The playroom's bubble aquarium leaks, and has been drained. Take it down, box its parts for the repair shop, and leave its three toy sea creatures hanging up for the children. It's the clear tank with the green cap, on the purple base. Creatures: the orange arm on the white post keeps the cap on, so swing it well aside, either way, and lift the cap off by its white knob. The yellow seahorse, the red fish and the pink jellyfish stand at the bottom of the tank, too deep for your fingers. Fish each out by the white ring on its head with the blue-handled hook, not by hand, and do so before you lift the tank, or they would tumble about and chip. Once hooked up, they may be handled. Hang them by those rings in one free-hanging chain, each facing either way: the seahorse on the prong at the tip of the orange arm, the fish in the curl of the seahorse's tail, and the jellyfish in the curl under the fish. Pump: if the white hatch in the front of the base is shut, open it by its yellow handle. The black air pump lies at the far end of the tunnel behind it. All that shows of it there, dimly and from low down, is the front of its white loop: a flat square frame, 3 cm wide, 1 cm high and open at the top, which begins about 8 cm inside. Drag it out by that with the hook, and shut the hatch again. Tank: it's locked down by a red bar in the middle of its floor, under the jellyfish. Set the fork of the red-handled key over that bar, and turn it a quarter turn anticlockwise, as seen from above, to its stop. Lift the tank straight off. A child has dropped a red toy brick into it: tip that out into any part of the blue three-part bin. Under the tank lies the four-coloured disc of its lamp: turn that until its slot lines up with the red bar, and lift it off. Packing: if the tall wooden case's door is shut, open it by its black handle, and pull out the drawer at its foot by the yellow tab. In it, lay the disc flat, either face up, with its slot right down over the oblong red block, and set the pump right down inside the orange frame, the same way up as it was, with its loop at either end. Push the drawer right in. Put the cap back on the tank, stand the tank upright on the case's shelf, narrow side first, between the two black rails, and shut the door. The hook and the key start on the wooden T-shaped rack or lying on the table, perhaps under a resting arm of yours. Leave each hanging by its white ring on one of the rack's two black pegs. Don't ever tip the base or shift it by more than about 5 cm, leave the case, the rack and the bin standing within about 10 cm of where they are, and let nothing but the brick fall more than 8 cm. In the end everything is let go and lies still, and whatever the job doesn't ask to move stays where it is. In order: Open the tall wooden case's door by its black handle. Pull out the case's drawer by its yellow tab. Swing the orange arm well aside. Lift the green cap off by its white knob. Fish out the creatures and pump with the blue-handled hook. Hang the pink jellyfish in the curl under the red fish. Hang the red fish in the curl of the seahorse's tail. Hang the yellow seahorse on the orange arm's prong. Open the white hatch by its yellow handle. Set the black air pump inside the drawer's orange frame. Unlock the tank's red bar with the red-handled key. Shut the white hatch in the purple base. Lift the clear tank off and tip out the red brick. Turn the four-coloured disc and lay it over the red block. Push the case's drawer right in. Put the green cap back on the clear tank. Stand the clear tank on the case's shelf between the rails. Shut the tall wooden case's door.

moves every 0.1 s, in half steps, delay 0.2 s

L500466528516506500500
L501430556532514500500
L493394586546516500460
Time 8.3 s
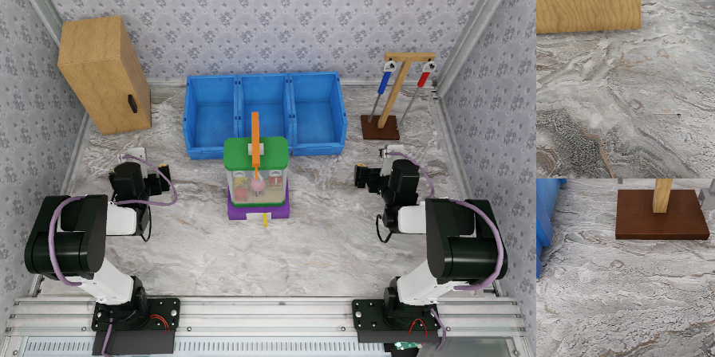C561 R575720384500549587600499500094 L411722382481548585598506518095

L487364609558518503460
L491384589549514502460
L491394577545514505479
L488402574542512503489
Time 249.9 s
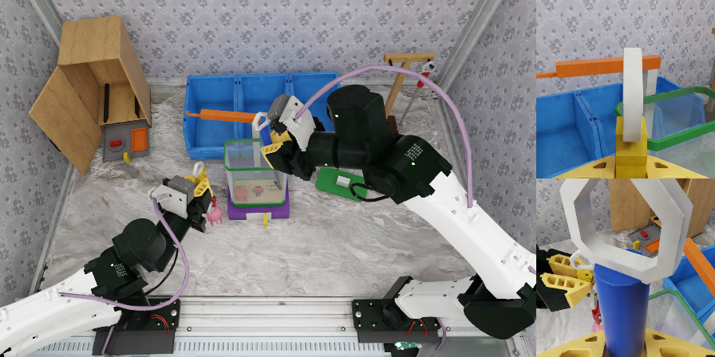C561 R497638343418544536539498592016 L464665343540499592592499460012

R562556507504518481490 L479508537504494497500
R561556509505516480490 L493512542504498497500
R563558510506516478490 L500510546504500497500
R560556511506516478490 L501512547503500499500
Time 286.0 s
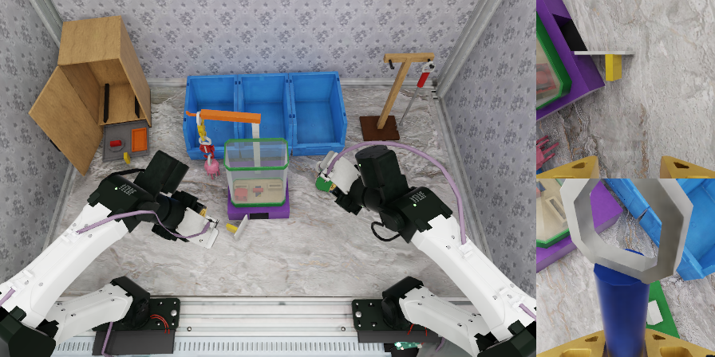C561 R537686352466571562558464573016 L459694329535592519456534417029

L445474467523516545500
L455480475523512545500
L461484480523510545500
L470490488524508548500
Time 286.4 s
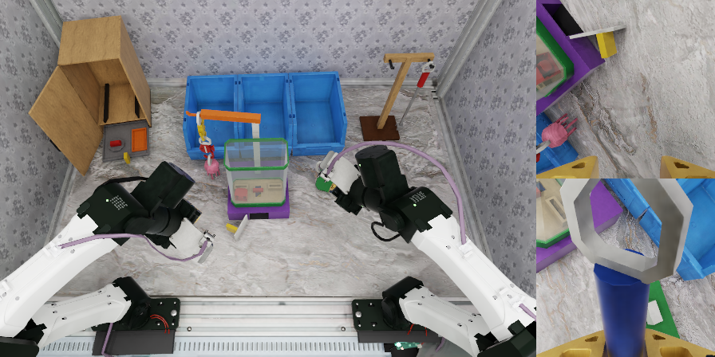C561 R537686352466571562558464573016 L456688325522593530440537429029

L477496496524508548500
L486502504525508549500
L493506512528508548500
L508508518532508545500
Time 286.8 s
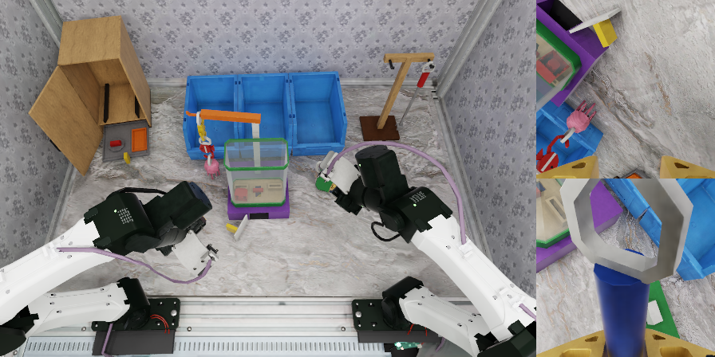C561 R537686352466571562558464573016 L458686323512591541427536442029

L519508524534508542500
L532512532536506538500
L546514537538506535500
L553520541538508538500
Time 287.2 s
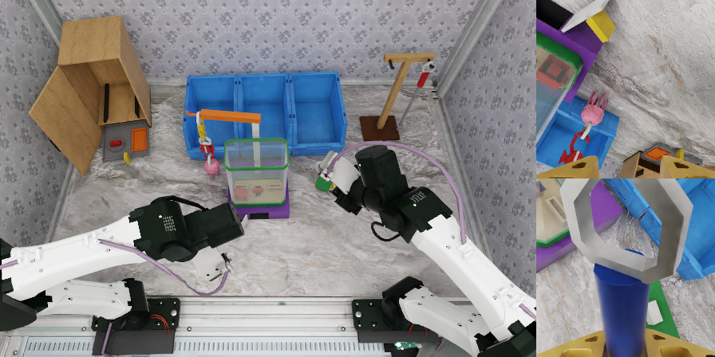C561 R537686352466571562558464573016 L463690325497586552415525453029

L554522542537510539500
L553524544537510544500
L552524543538512547500
L552524543537514548500
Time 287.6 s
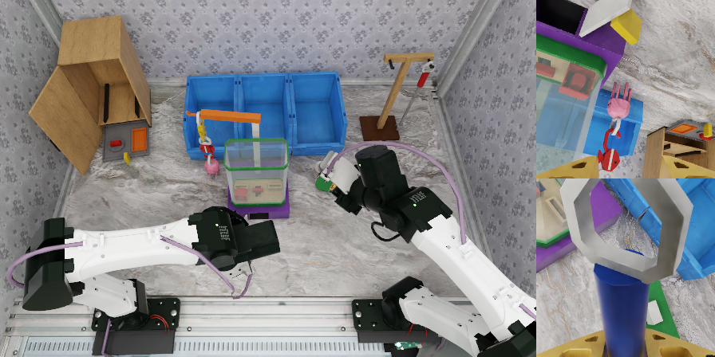C561 R537686352466571562558464573016 L474696331486576564409515462029

L549522539536516550500
L530506528528514541500
L524504523524512539500
L518502517521512537500
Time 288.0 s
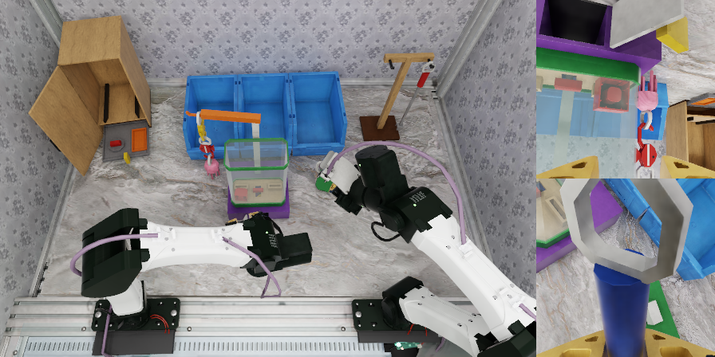C561 R537686352466571562558464573016 L484704337476562574406503467029

L519508515517512539500
L510510510515510538500
L505504507513510535500
L502500505512508532500
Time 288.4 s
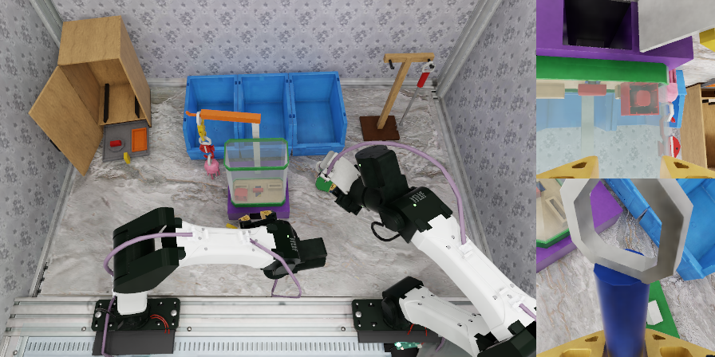C561 R537686352466571562558464573016 L490707340473554579405496470029

L498500503509508533500
L496500503507508532500
L484500500506506531500
L474498497502504529500
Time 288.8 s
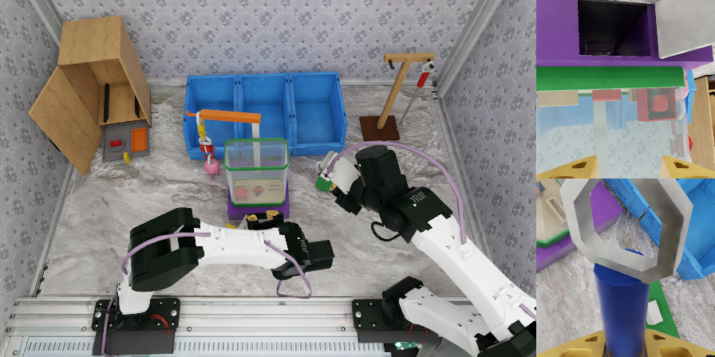C561 R537686352466571562558464573016 L494709341472551581404493471029

L468498496500502528500
L468498496500502528500
L468498496500502528500
L468498496500502528500
L468498496500502528500
L468498496500502528500
L472496496500502525500
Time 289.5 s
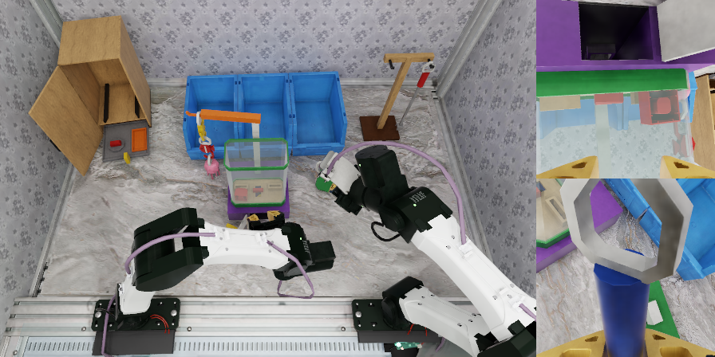C561 R537686352466571562558464573016 L494710341471550582405491471029

L477496496500502521500
L480494495500502516500
L481496496501502514500
L481496496499502513500
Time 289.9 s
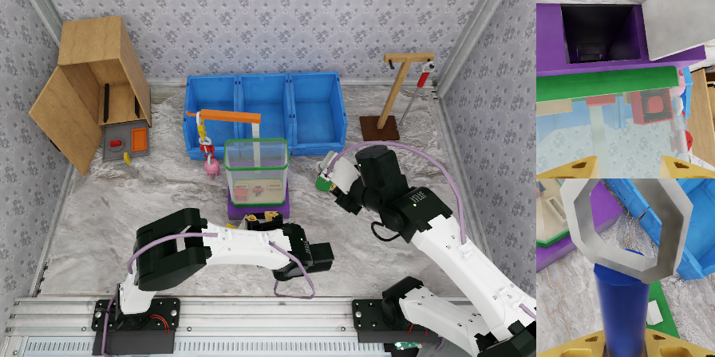C561 R537686352466571562558464573016 L492710341469548582405487472029

L481496496499502513500
L481496496499502513500
L482496495499502513500
L481496496499502513500
L484496496499502513500
L486496497500502512500
L486496497499500511500
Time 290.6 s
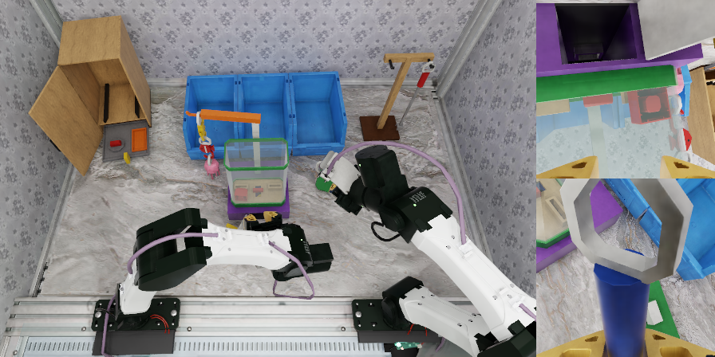C561 R537686352466571562558464573016 L492710341468548582405485472029

L486496497499500511500
L489496496499500511500
L489496496500500509500
L490498497500500509500
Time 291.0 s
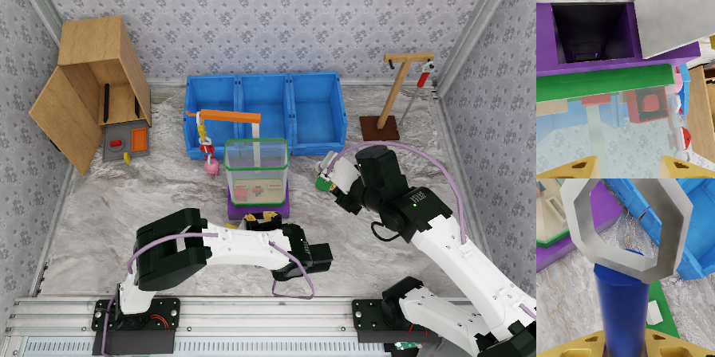C561 R537686352466571562558464573016 L491710341468547582405484472029

L490498497500502509500
L490498497501502507500
L490498497501500507500
L492498498501500507500
L492498498501500507500
L492498498501502507500
L492498498501502507500
L492498498501500507500
L493498496499500506500
L493498496499500506500
R499504497499498497490 L480500487485498498526
R501508494497496496490 L467504477472494489526
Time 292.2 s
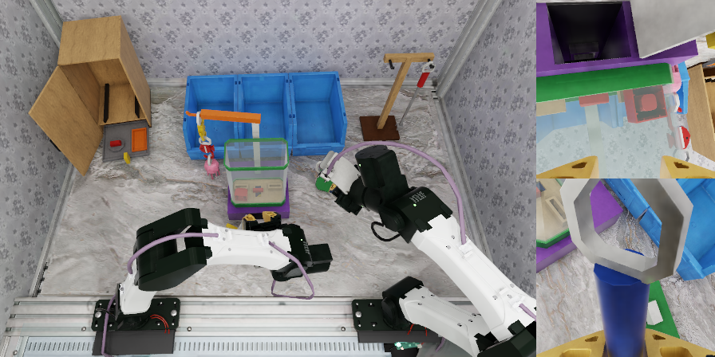C561 R537686352466571562558464573016 L491710341467547582405484472029

R499522469495484488490 L450490470463492477513
R495534447492472482490 L449466469460488461500
R493542427489462478490 L450452470461488455500
R493548418489458475490 L450454470459488454500
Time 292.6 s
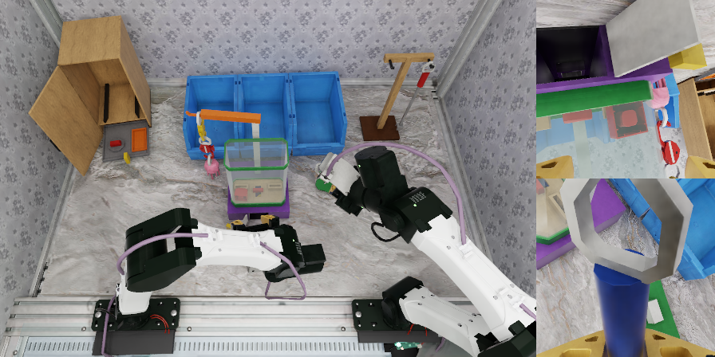C561 R537686350465572561555463575016 L486710338468556576405484472055

R496550417490456474490 L449464464458490460500
R498550418490456474490 L448468462457490462500
R501548420491458472490 L447470459456492464500
R504548424492460470490 L442470456455492466500
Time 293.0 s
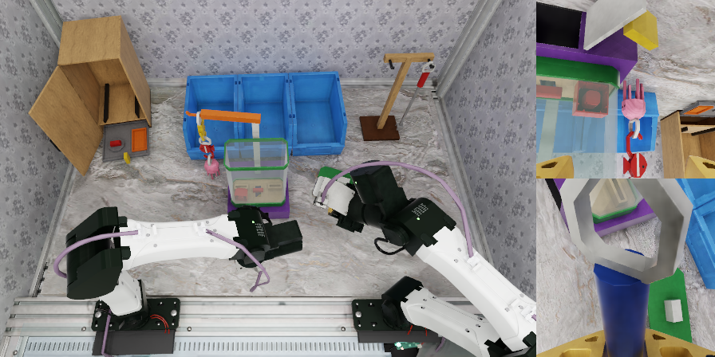C561 R534690340461576552534460585016 L478701335478573565406501466055

R508548429495460468490 L446474454456492464500
R514548434496464466490 L452478455455492461500
R514546434499464465490 L463484456456492459500
R511544435498464467490 L472486459458492456500
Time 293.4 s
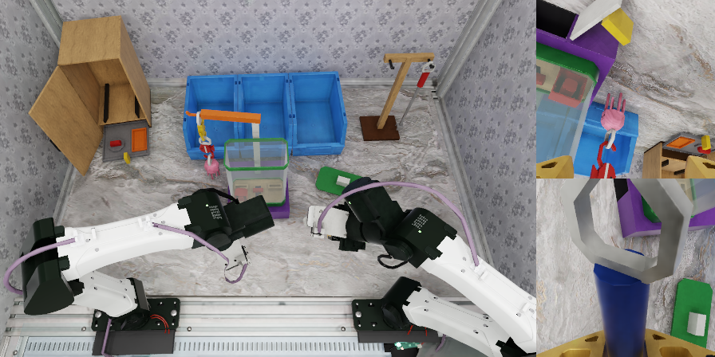C561 R532693328458581541509459591016 L470694333490585551410514459055

R508546436498462467490 L484490463462494453500
R508546440498462467490 L493490468465494448500
R504544445499462465490 L504490477470492444500
R501542450499460465490 L515488486473492439500
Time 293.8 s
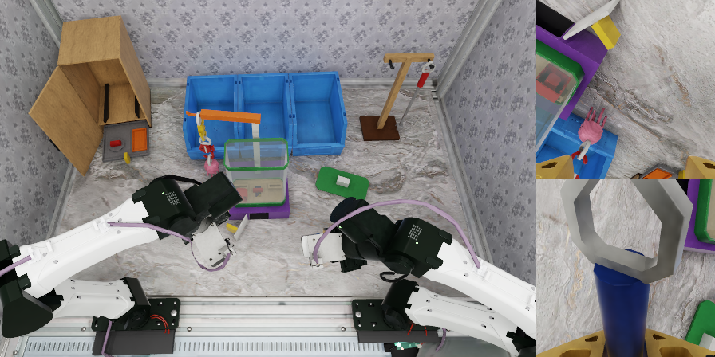C561 R530697318459586532483458589016 L463692331503593537418523448055

R494536458499460465490 L524490490475492438500
R488526464502460469490 L531490497479492435500
R480516466501458473490 L535492499481492436500
R474508469501456478490 L536494502483490436500
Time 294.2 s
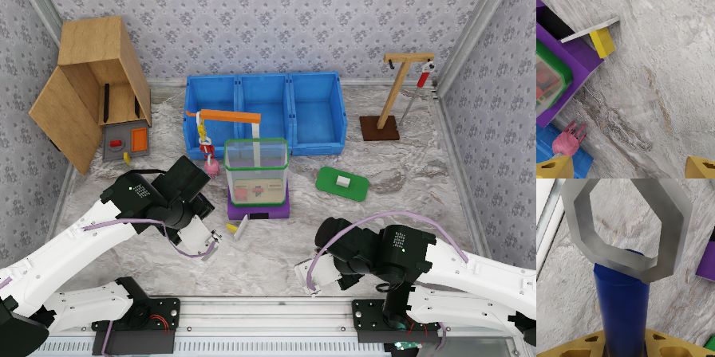C561 R527701309464591522457463582016 L458692330518595526431531435055

R472510473498454476490 L535494503485490437500
R472516473496452475490 L536492504485488437500
R473520475493452471490 L536490506486488435500
R473520475492450470490 L535488508486486435500
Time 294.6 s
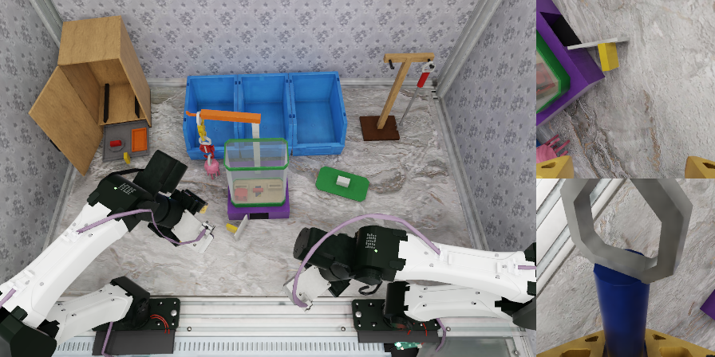C561 R521703304471595515436469570016 L457696330534592518447535423055

R469518485492452470490 L534488510486484435500
R471520491494452469490 L533484511486482435500
R473520494494452467490 L532484513489482434500
R477522496495452465490 L529484514488482436500
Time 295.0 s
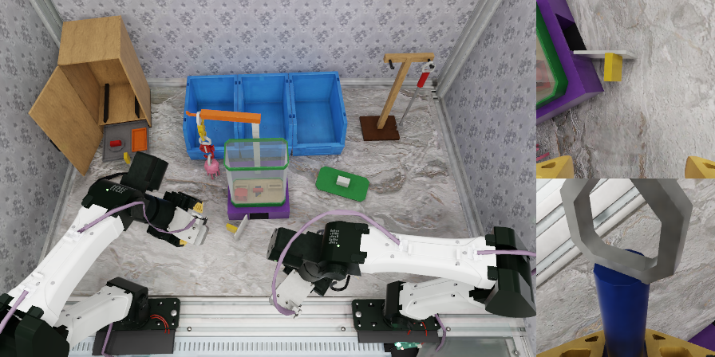C561 R513706303480598508418479554016 L456701331551585514465535413055

R478520499493452464490 L528484516488482436500
R484520500494452462490 L527484517488482436500
R487520502495452460490 L524486518486482435500
R492522502497452457490 L522486517488482436500
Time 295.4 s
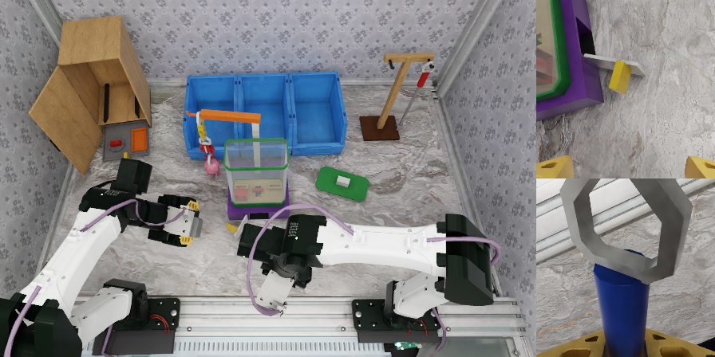C561 R503708305491600504406490532016 L456705333567573515488530405055

R489522508498452458490 L519482520490482437500
R484522512503454458490 L517478519491480438500
R485532519504460464490 L515478522491480438500
R486542522504468468490 L513476521491480438500
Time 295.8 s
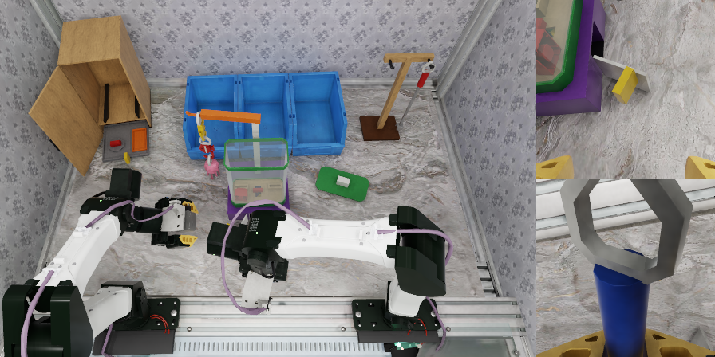C561 R495710306500600503401500513016 L455709334577561517505521402055

R507536516502478471490 L514470519499488449500
R523542515503488474490 L512470516500492454500
R534546517501494478490 L509470512500494459500
R533552519502498480490 L506478506496492461500
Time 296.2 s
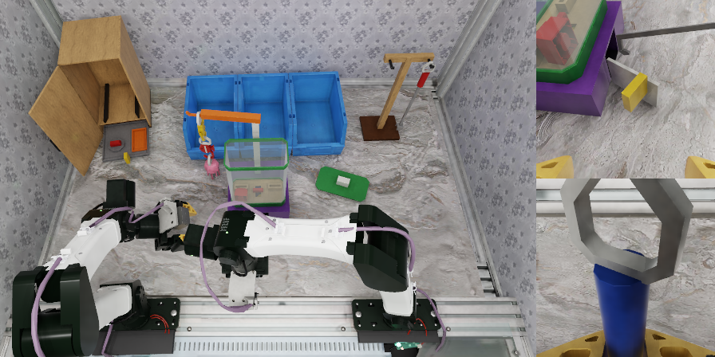C561 R487715309506600506400506499016 L455712336585548522520510402055

R533554514499498481490 L508476502501496466500
R539554517500500479490 L508474502503498470500
R539550520500502479490 L508472502504500472500
R540548518500504479490 L507476499503500474500
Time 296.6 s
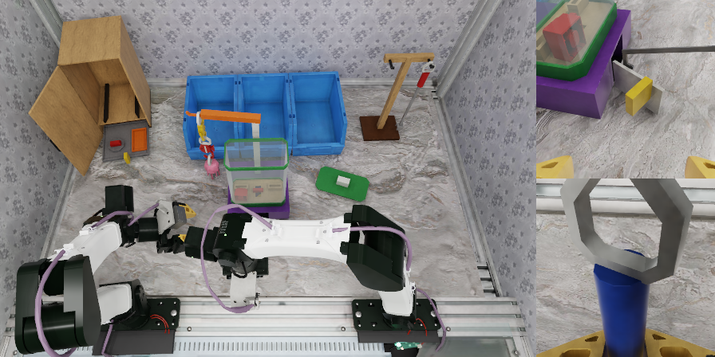C561 R488718310507600506400507496016 L455714336588541525526502403055

R541546516498504478490 L508476498502500476500
R541540514498502478490 L508474498504500477500
R536530506497502480490 L508470502506502481500
R535522499496502482490 L507468504509504484500
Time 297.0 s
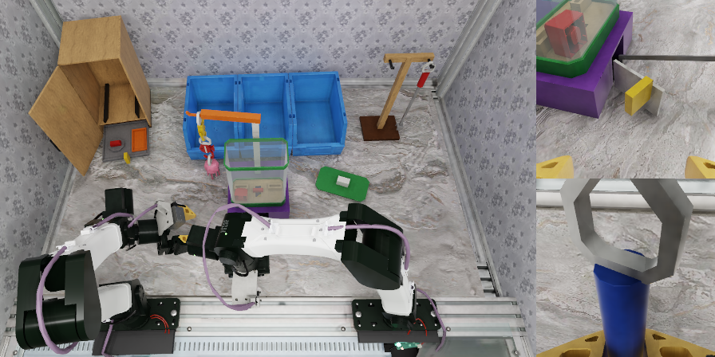C561 R488721311508599506400508497016 L455715335589539525528499404055

R532516495494502483490 L508466507511504485500
R534516496494502483490 L508466507511504485500
R533516498495502484490 L508466507511504485500
R533516498496502482490 L508466507511504485500
R533516498496502482490 L508466507511504485500
R533516498496502482490 L508466507511504485500
R533516498496502482490 L507466504511504485500
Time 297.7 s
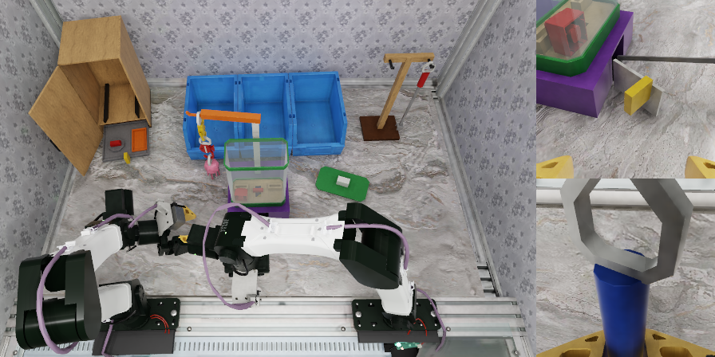C561 R488722312508599506400509497016 L455716335589538526529498404055

R533516498496502482490 L507466504511504485500
R533516498495502484490 L507468504510504487500
R531512499497502485490 L507468504510504487500
R525508500497502489490 L507468504510504487500
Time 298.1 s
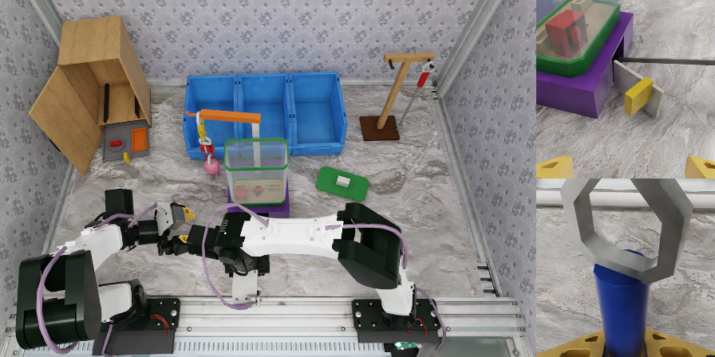C561 R489722311510599506401510497016 L455715336589538526529498404055

R522506498499502490490 L507468504510504487500
R521506500498502492490 L507468504510504487500
R521506500498502492490 L506470506510504487500
R519506499498502492490 L504476505508502491500
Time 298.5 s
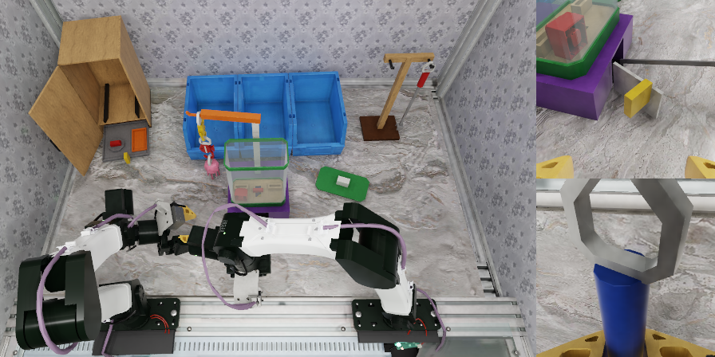C561 R490723311512599505401512497016 L455715335589537526528498404055

R519506499498502492490 L502484505506502494500
R519506499498502492490 L501488507505500496500
R519506499498502492490 L499490506
R519506499498502492490 L499492506
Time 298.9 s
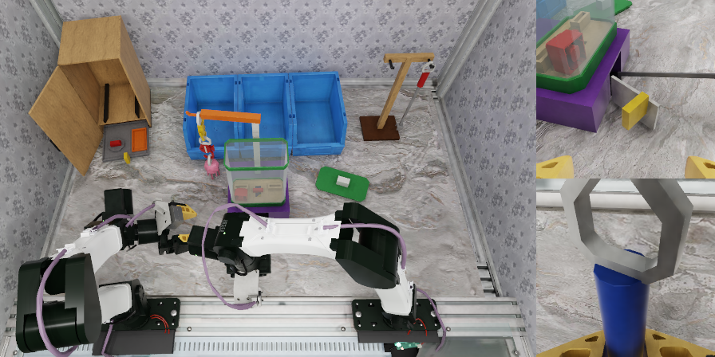C561 R490723311512599505401512498016 L456713335591533525527499404055

R519506499498502492490 L500492504
R517506498498502492490 L500492504
R514506499498502495490 L500494504
R510504499 L500494504
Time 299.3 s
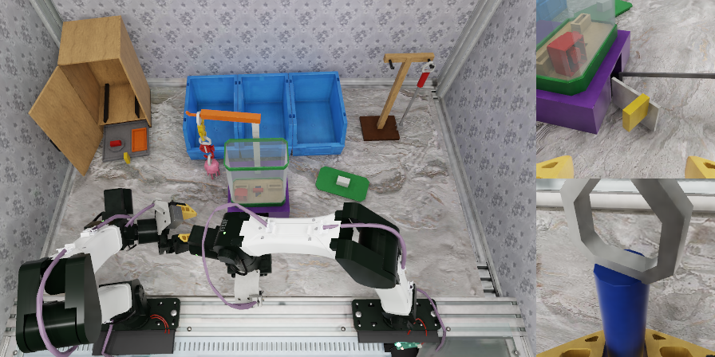C561 R491723311514599505401514498016 L456712336591533525527499404055

R505502498 L500494504
L500494504
L500494504
L501494503
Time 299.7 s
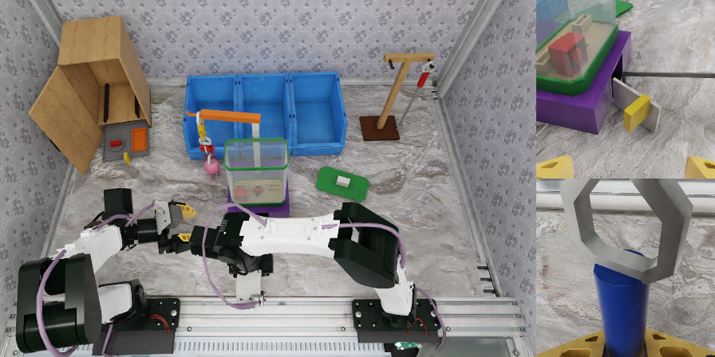C561 R492723311515599505401515498016 L456712336591532526527499404055

L499496502
L499496502
L499496502
L499496502
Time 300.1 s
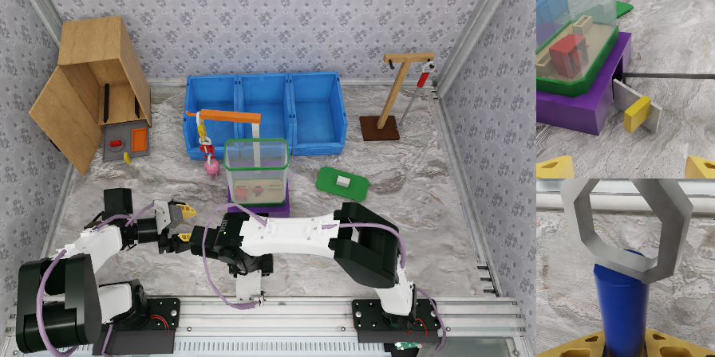C561 R492723311515599504401516498016 L456712336591532526527499404055

L499496502
L499496502
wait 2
R498504529509498500490
R495510557517496503490
R498514572522494501490
R497520574522494501490
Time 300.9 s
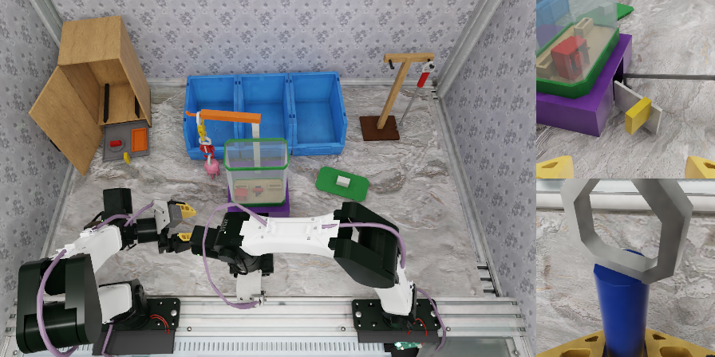C561 R493724312516599505401516499016 L456712336591531526528500404055

R490520570524492502490
R484518569523492504490
R479516571525492505490
R478514572527492506490
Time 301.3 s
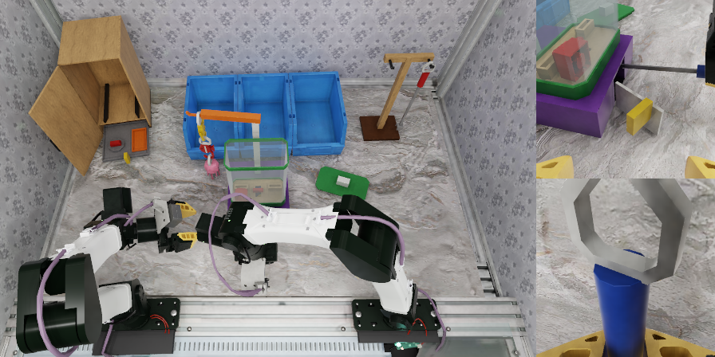C561 R495726321519598511402519502016 L456711336591531526528500404055

R477512570527490506490
R475508564525490505490
R473504565521490507490
R469500563518492508490
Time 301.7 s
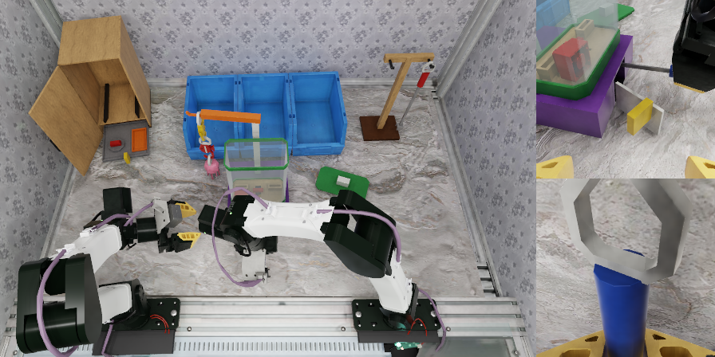C561 R496728329519596519402519503016 L456711336591531526527501404055

R467494555516492509490
R464490551516494509490
R464488548515494511490
R464490551515496511490
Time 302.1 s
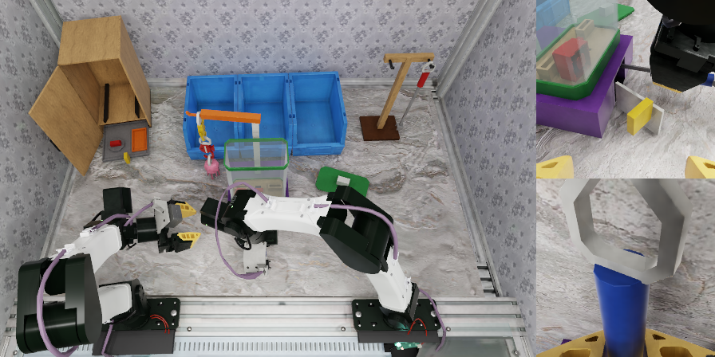C561 R496729335520595522402520503016 L456711336591531526527501404055

R468490544515496511490
R470490529511494509490
R472492517509494508490
R475492511508494507490
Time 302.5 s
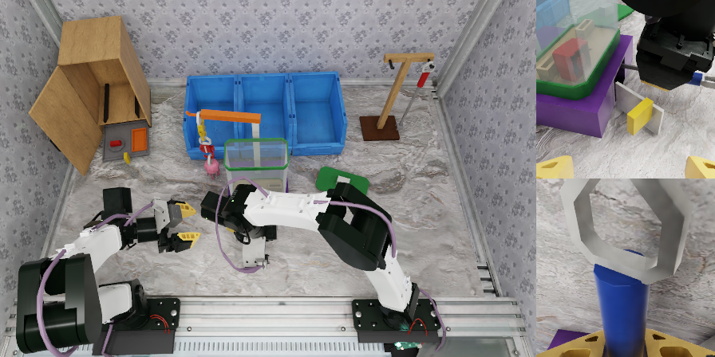C561 R496729338520595523402519505016 L456711336591531526527501404055

R478494506506494506490
R478494506506494506490
R478494506506494506490
R479494509506494506490
R479494509506494506490
R481494510506496506490
R481494510506496506490
R481494510506496506490
R481494510506494506490
R481494510506496506490
R481494510506496506490
R481494510506496506490
R481494510506496506490
R481494510506496506490
R474492513507494508490
R471490516509494509490
R472490514509494509490
R484494507504496505490
R495498502502498501490
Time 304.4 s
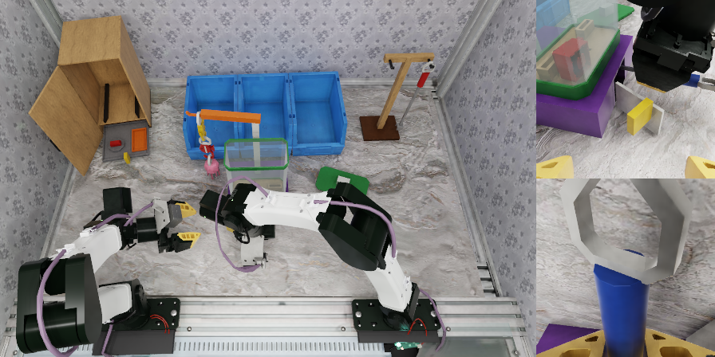C561 R494729339517595525401517503016 L456711336591531526527501404055

R501500498
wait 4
R498506495493498501490
R498510492484498500490
R497514489478498502490
R497514494479500500490
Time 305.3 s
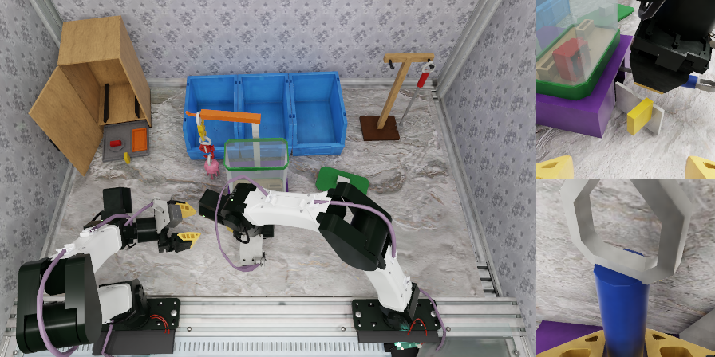C561 R493729340516595525401516502016 L456711336591531526527501404055

R499510502481502501490
R503504504491502500490
R509502500497502496490
R509502496
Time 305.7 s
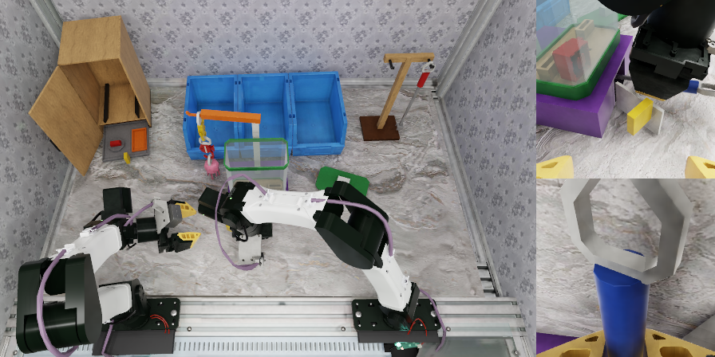C561 R492730340515597520401515500016 L456711336591531526527501404055

R507502495
R510502499
R510502499
R510502499
R510502499
R510502499
R509502496
R507502495
R507502495
R507502495
R507502495
R507502495
R507502495
R505502496
R502502497
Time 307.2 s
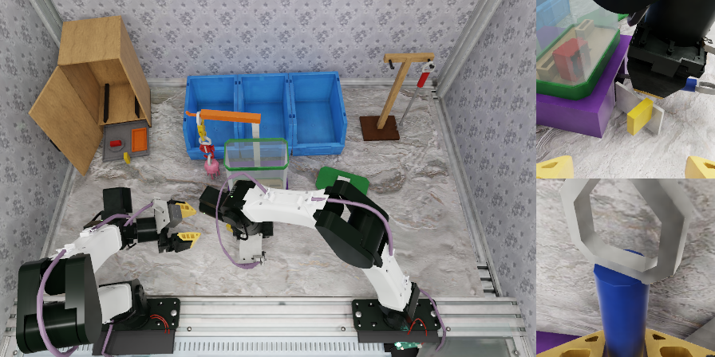C561 R492730339515597520401516500016 L456711336591531526527501404055

hold
hold
R508498470489504499490
R514496439481506496490
R516494435481506496490
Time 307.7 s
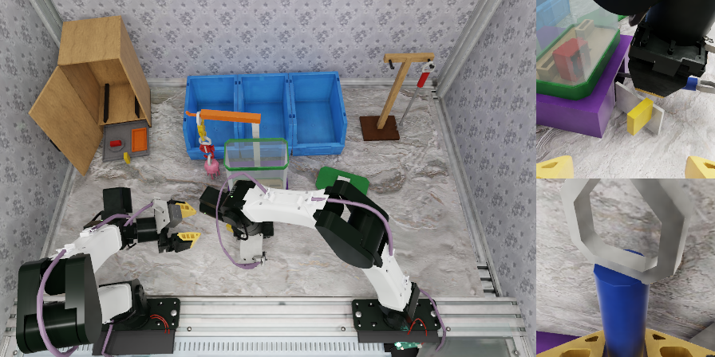C561 R493730339516597520401517500016 L456711336591531526527501404055

R516490422479506497490
R518484411473504499490
R518478402470504499490
R514474398469504501490
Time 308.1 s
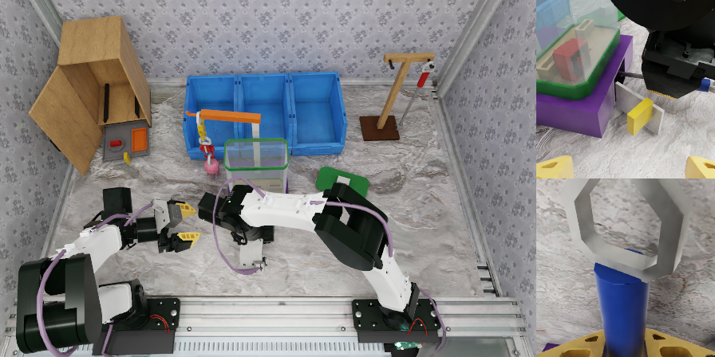C561 R494730334519597517402519502016 L456711336591531526527501404055

R513474399469504501490
R512476401471504502490
R514476402471504502490
R515476400471504502490
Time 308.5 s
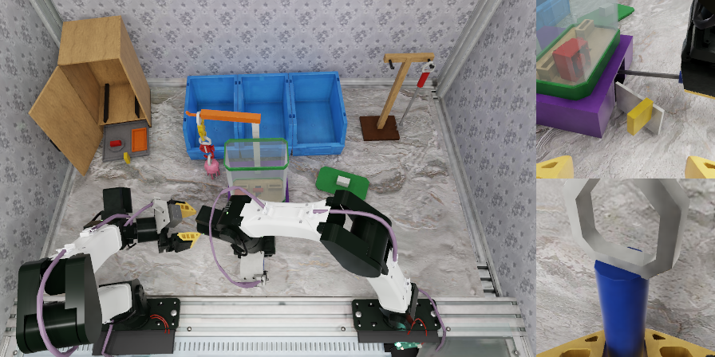C561 R495728324520598509402520500016 L456711336591531526527501404055

R513474399469504503490
R513470399467504502490
R511468403467506502490
R511464407469506503490
